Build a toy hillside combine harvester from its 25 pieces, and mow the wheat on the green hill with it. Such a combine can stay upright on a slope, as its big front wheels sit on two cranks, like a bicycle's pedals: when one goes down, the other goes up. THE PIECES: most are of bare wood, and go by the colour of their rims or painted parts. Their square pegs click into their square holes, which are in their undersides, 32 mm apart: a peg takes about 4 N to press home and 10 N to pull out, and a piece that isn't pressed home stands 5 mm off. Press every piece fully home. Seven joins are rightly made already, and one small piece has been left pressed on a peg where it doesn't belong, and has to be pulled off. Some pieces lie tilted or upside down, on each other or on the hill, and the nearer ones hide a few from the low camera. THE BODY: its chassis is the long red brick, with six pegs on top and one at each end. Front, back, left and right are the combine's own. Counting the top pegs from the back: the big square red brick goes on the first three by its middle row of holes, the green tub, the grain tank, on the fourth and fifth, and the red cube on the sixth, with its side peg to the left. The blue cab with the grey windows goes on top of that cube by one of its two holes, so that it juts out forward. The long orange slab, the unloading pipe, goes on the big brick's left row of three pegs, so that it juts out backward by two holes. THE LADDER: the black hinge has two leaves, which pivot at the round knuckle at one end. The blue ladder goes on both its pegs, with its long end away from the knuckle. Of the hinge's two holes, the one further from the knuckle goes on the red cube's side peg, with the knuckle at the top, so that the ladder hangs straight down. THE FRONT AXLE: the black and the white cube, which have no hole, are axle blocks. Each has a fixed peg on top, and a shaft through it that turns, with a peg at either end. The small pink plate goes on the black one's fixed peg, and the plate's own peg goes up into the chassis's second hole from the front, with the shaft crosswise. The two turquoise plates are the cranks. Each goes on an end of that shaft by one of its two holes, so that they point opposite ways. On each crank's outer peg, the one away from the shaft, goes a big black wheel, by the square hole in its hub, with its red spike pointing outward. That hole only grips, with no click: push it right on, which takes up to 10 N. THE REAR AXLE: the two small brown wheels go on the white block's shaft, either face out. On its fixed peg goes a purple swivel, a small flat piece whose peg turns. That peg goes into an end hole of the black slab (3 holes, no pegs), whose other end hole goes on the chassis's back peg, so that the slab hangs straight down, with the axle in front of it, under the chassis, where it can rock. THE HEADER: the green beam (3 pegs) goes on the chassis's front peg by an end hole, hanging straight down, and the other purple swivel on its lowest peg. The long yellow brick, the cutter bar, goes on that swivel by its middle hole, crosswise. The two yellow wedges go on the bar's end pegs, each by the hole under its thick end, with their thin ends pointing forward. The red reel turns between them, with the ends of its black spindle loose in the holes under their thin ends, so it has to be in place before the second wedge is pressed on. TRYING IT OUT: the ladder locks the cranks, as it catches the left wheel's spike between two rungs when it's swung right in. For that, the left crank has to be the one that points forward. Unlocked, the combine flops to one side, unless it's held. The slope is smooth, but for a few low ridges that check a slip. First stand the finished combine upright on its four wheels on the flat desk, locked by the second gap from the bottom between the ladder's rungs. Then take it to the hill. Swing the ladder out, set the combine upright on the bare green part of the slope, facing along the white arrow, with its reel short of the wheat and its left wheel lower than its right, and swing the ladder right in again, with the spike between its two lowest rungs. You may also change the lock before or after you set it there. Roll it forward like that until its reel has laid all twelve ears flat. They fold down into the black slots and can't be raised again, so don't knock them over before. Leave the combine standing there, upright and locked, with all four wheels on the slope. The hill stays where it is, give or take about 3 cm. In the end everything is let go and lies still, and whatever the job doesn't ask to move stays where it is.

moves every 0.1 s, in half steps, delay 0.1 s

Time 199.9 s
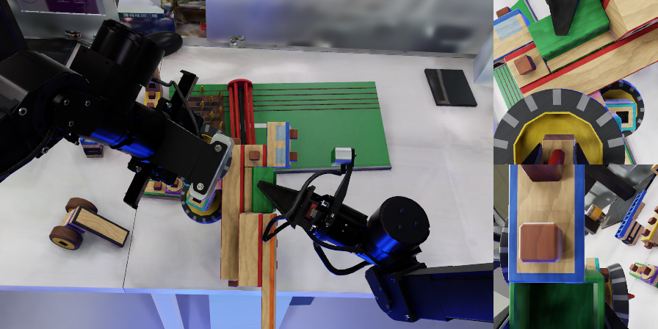C556 R516630332411490545517584552052 L493620335554579530459555428019

R489472481514490505490 L498504500500500502490
R502514498496500498490 L500484494504502498490
R502508498 L500488494
R500504496 L498492496
